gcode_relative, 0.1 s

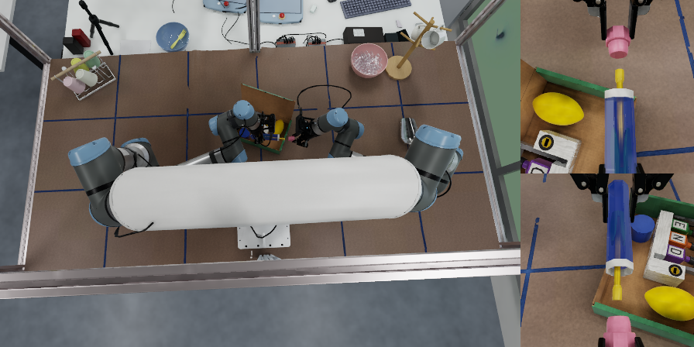R 374 -173 165, 4 49 -87, 100 -9 0, 28. L 390 -15 173, -2 -25 -97, -100 10 0, 30. Camera -148 13 1628, 24 0 -97, -5 -100 -1

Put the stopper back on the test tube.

T1 G91 G1 X0.8 Y5.3 Z0.5 A0.0 B0.0 C0.0 S0.2
T2 G91 G1 X0.0 Y0.0 Z0.0 A0.0 B0.0 C0.0 S0.0
